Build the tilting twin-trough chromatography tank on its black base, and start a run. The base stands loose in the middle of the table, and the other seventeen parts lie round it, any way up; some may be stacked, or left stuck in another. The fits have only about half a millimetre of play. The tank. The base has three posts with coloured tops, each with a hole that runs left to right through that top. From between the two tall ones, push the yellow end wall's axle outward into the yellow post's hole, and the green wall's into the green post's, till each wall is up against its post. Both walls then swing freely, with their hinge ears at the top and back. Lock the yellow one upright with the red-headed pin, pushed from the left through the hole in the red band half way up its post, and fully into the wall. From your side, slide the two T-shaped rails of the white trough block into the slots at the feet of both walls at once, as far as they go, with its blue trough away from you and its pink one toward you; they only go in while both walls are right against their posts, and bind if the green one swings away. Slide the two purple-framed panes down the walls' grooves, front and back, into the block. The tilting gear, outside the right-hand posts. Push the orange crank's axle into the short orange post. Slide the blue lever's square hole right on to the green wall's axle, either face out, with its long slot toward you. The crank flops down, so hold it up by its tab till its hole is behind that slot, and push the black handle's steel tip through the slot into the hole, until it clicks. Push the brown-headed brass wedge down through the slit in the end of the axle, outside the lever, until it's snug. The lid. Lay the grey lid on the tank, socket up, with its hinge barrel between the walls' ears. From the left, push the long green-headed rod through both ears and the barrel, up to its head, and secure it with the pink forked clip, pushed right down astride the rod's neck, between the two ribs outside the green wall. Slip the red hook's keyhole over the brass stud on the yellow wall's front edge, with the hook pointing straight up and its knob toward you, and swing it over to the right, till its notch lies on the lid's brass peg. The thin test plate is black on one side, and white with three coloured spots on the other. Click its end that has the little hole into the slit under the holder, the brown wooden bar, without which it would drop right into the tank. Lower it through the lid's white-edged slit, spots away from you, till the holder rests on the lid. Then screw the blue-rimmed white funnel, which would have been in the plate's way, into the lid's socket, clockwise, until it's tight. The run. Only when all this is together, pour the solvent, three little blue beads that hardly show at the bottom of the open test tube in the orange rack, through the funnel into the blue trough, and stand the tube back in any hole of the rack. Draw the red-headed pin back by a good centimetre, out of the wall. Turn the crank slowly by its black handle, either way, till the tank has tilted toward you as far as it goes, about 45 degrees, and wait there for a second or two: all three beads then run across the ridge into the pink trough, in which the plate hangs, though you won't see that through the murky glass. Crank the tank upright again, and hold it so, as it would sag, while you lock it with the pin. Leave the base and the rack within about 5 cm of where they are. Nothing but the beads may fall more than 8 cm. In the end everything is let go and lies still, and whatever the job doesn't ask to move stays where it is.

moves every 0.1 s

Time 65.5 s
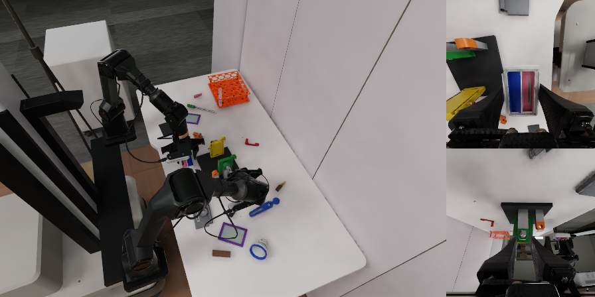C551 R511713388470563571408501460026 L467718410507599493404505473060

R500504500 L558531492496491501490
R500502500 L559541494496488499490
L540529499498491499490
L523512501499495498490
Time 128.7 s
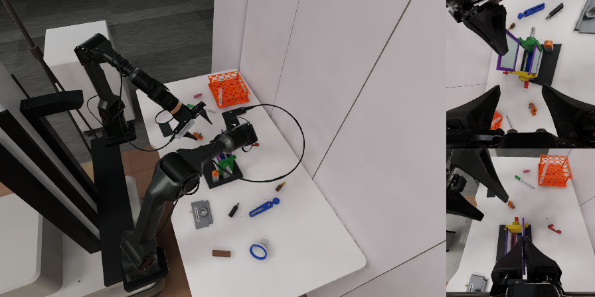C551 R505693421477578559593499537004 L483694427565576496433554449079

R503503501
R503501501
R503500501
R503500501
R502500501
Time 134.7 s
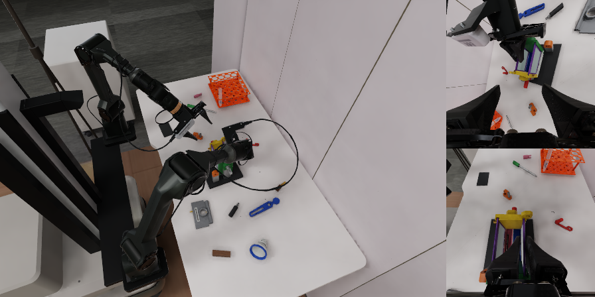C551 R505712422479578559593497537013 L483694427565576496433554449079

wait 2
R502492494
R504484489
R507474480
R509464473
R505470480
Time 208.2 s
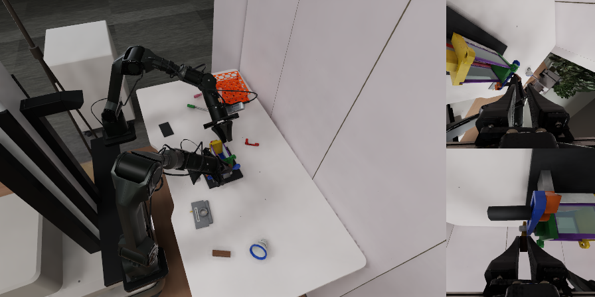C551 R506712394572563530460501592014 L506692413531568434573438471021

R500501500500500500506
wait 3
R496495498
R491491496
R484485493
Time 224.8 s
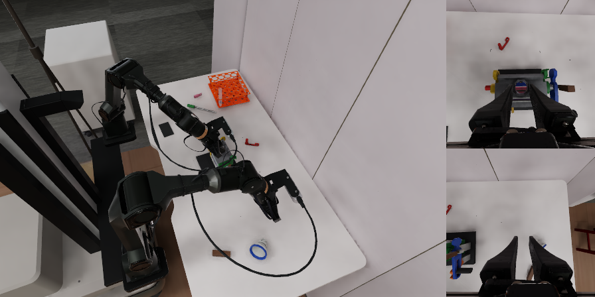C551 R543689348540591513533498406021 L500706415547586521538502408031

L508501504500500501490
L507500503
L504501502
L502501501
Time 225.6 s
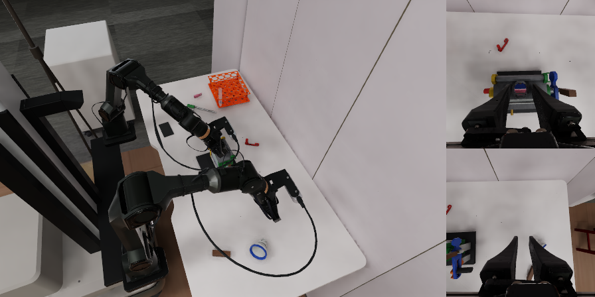C551 R543689348540591513533498406021 L502707416547586520538501407041

L500498501
L499496501
L498497501
L498498501
L491487498
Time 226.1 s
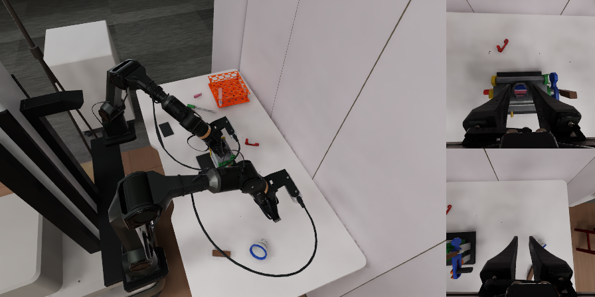C551 R543689348540591513533498406021 L503706416547586520538501407040

L485475495
L487477495
L491485496
L496494498
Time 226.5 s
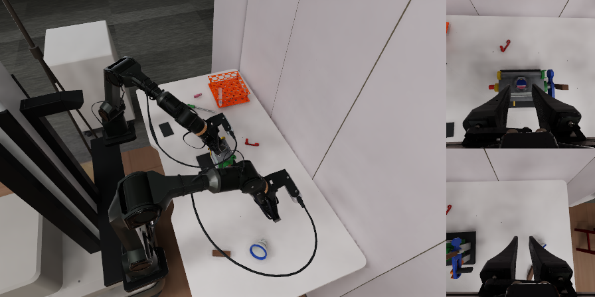C551 R543689348540591513533498406021 L500701416547586521538502408040

L498497498
L498497498
L498497498
L498498498
L499499499
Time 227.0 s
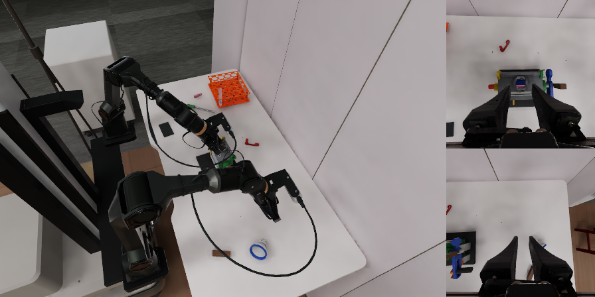C551 R543689348540591513533498406021 L500700415547586521538502407040

hold
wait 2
L502497525502504504495
L505494551503508507495
L503497571504512510500
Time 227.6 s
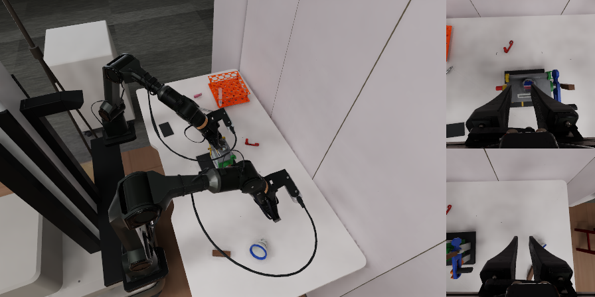C551 R543689348540591513533498406021 L500699424543588520533505406035

L501502579504513511500
L496508576502515511500
L493511573501517511500
L488513571500518509500
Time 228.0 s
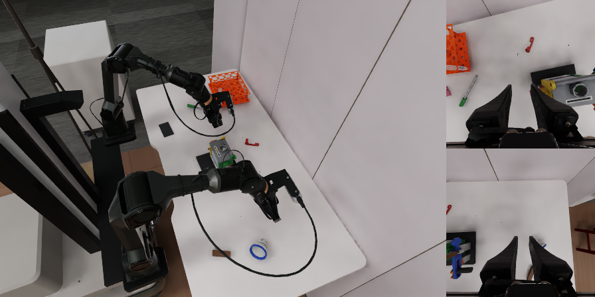C551 R543689348540591513533498406021 L498701450533593517517511402035

L485514570500518507500
L480516569499517505500
L478518568498516504500
L473520566498516503500
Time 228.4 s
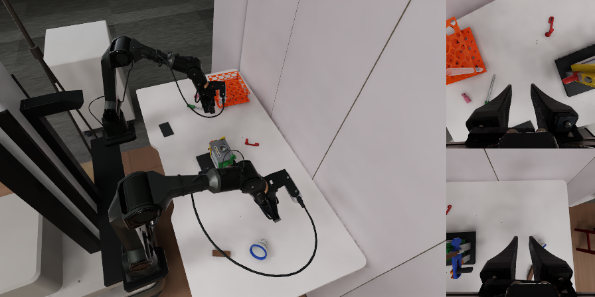C551 R543689348540591513533498406021 L490706473527596509499510400035

L470522564498516502500
L466524561498515500500
L463525559498514499500
L459528555498513497500
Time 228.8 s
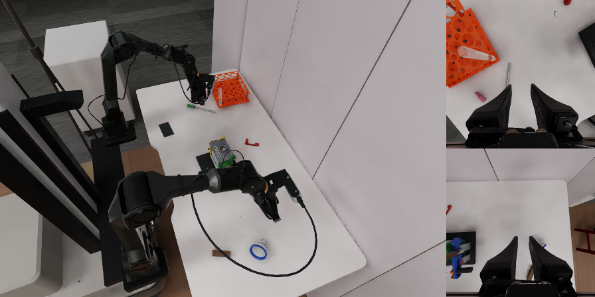C551 R543689348540591513533498406021 L477713494527596501482506402035

L456531553498512497500
L452537546497510497500
L448542540496509498500
L464531525497505499500
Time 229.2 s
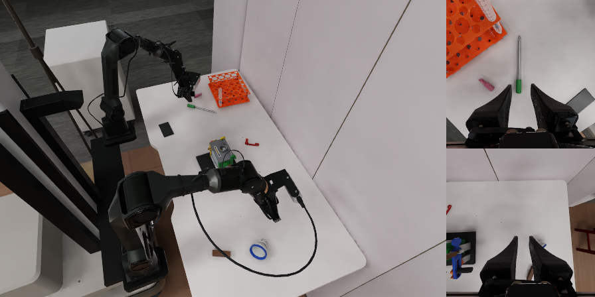C551 R543689348540591513533498406021 L461722509530595494471503404035

L482519512
L496509503
L499507500
L498507500
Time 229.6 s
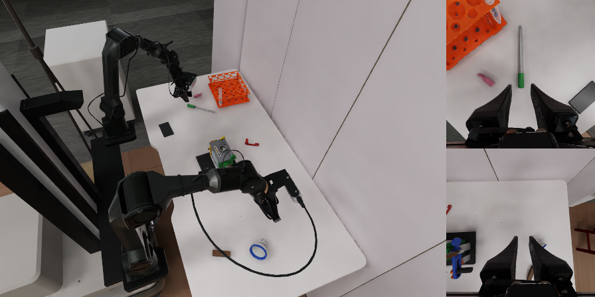C551 R543689348540591513533498406021 L459724510531595493470503405035

L498507500
L498506500
L499504500
hold
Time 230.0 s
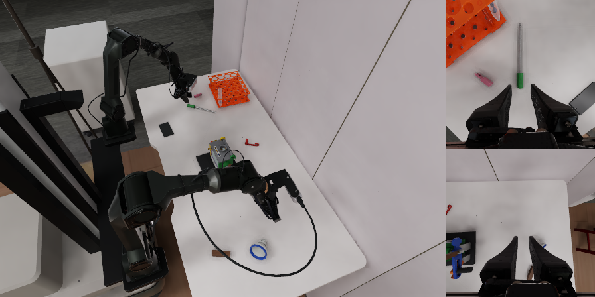C551 R543689348540591513533498406021 L459726510530595493471502404035

hold
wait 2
L503507500
L505513499501501500500
L506516499
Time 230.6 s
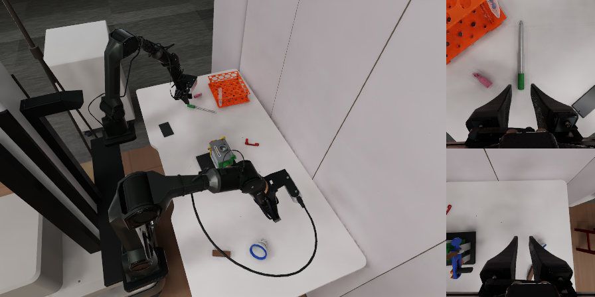C551 R543689348540591513533498406021 L459728510530595493471502404035

L506515499
L505512499
L504507499
L503506498
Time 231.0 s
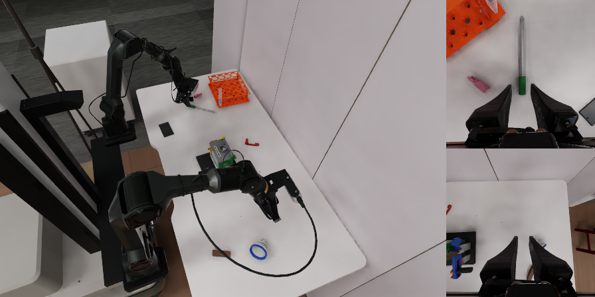C551 R543689348540591513533498406021 L460732510530595494471503404035

L503506498
L504508498
L504509498
L504506498
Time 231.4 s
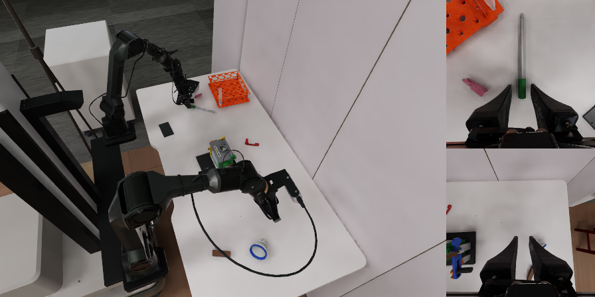C551 R543689348540591513533498406021 L461735510530595493471503404035

L503503499
L502500499
hold
hold
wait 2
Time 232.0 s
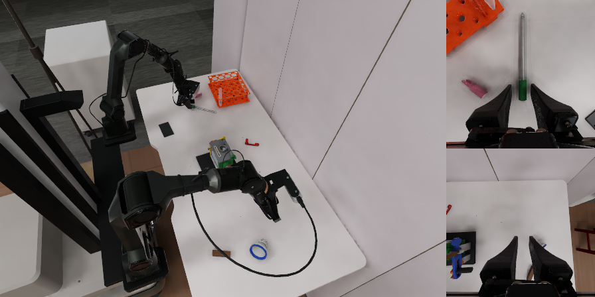C551 R543689348540591513533498406021 L462735510530595494471503404035

L501499500500501500464
L501500500500501500464
L500500500500501500479
L500499500500501500486
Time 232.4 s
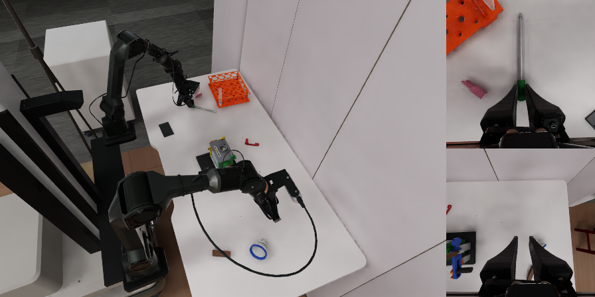C551 R543689348540591513533498406021 L462735510530595494470503405014

L500500500500501500486
L500500500500500500486
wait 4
R491503526504495503500 L500489500
R481506552508490507500 L500478500
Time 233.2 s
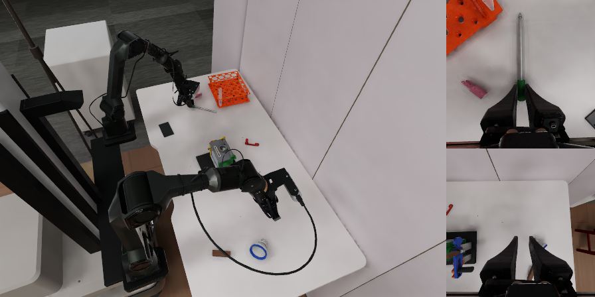C551 R542689351540591515536500407021 L462735510530595493470503405014

R471507571512486511500 L517469484500511499490
R465509577513484513500 L533463468500522498490
R459508576512483514500 L543463451500532498490
R456507574512483514500 L543464442500535498490
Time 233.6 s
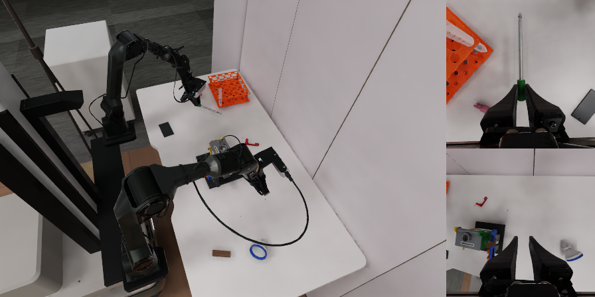C551 R531690376525591533550517415021 L473725500529595486448503415014

R452504571512483514500 L538464437501537498490
R449503569512484514500 L533464435501537498490
R445501566511483514500 L526463433501537499490
R442499563511483514500 L521462432502537499490
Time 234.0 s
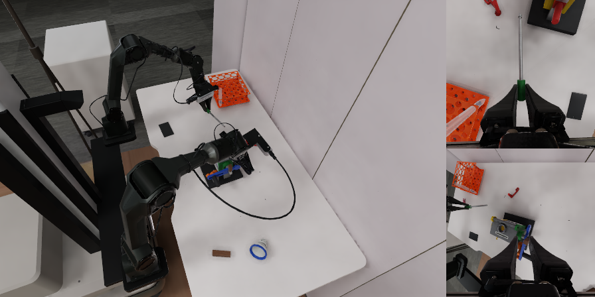C551 R515690399505588547561535429021 L485714478522594475418504443014

R459500542507488510500 L515471444502527499490
R478502522504494507500 L510479457501518499490
R493504507501498503500 L505488477501508500490
R499504502 L502493492
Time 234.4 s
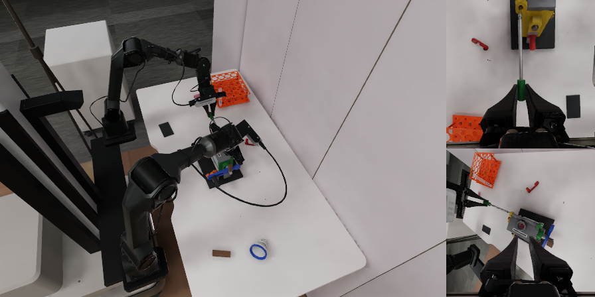C551 R507689407496586552564542435021 L489709464517594471408506462014

R500504501 L499496499
R500504500 L499497501
R500504500 L499497501
R500503500 L499497501
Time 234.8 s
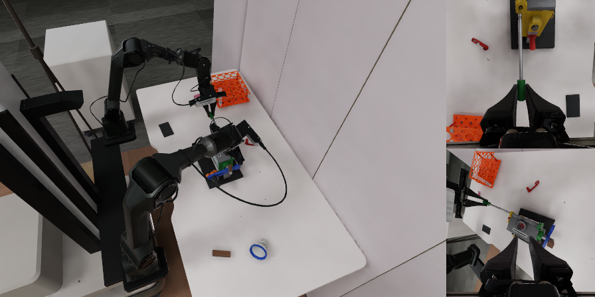C551 R507690407495586552564542436021 L489708464517594472408505462015

R500502500 L499497500
L500498500
L500498500
hold
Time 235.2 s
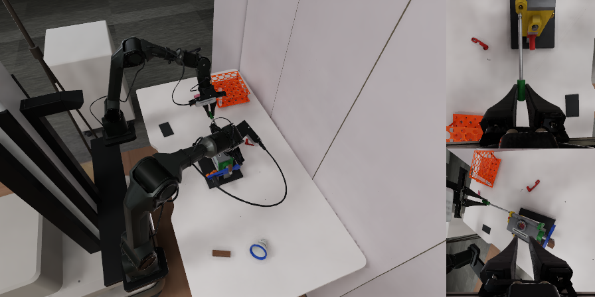C551 R507690407495586552564543436021 L489708465517594472408505462015

hold
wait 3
L500499499
L500497498
L500498498
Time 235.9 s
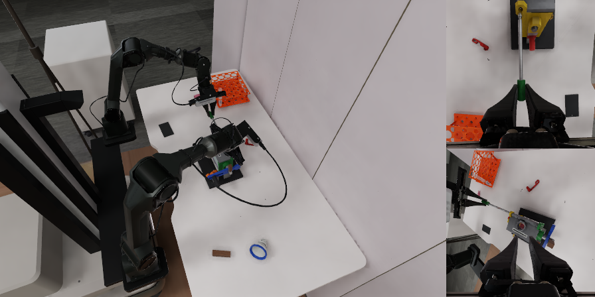C551 R507690407495586552564543436021 L489707464517594472408505462015

L501499498
L502499498
L502499498
L503500497
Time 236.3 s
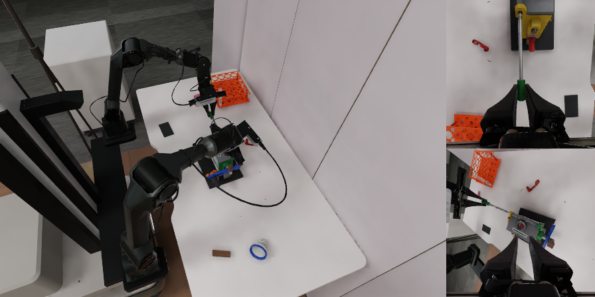C551 R507690407495586552564543436021 L489707463517594472408505462015

L503500496
L502500497
L502501498
hold
